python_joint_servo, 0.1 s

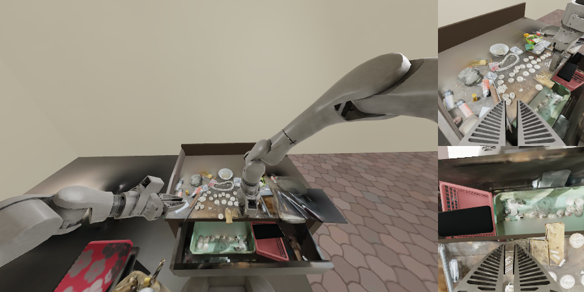R joints 61 -18 -148 -107 1 7 36, 403 -97 15, 0 0 -100, 9 100 0, 16. L joints 99 57 -39 -144 -46 51 -28, 383 203 155, 49 -51 -71, -73 -69 0, 19. Base. Camera 49 31 662, 84 0 -55, -1 -100 -2
right.servo_j([1.060, -0.314, -2.579, -1.868, 0.016, 0.124, 0.634])
right.gripper.move(0.016)
left.servo_j([1.731, 0.989, -0.684, -2.522, -0.800, 0.882, -0.492])
left.gripper.move(0.019)
base.move(0.000, 0.000, 0.000)

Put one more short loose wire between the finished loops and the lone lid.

right.servo_j([1.062, -0.314, -2.581, -1.868, 0.016, 0.125, 0.634])
right.gripper.move(0.013)
left.gripper.move(0.020)
